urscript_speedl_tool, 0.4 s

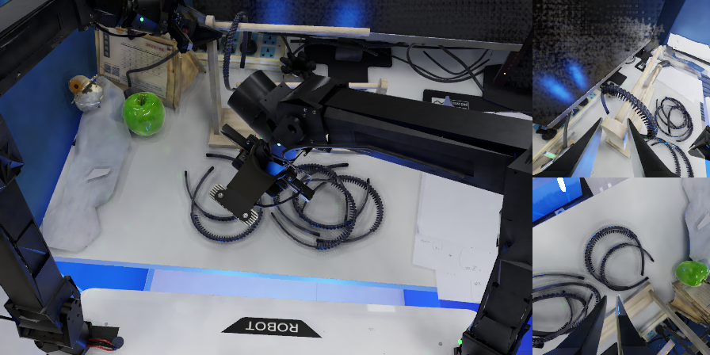R -25 607 367, -32 93 16, -78 -36 52, 13. L -95 481 581, 80 50 33, 44 -13 -89, 33. Camera 704, -1 85 52, 100 1 0

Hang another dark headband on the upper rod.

speedl(in_tool([0.015, -0.027, 0.032, 0.54, -0.01, -0.81]), a=5) # right
rq_move(214) # right
speedl(in_tool([0.000, -0.001, 0.000, 0.00, 0.00, 0.00]), a=5) # left
rq_move(184) # left
